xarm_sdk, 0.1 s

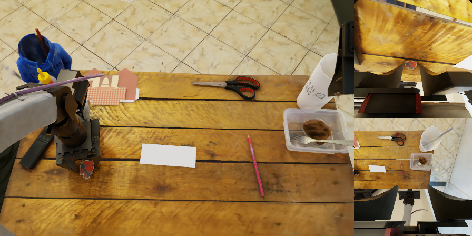R 274 -308 308, 47 1 -88, -1 -100 -1, 87. L 247 215 13, -1 -1 -100, 17 -99 0, 50. Camera 12 0 698, 47 -2 -88, -1 -100 1
right.set_servo_cartesian([273.5, -308.3, 307.7, -179.2, -28.0, -0.9])
right.set_gripper_position(850)
left.set_servo_cartesian([247.3, 214.6, 12.6, 179.7, 0.4, 9.8])
left.set_gripper_position(493)

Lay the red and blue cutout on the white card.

right.set_servo_cartesian([273.6, -308.3, 307.7, -179.2, -28.0, -0.9])
left.set_servo_cartesian([244.6, 216.2, 9.6, 179.9, 1.1, 9.8])
left.set_gripper_position(254)
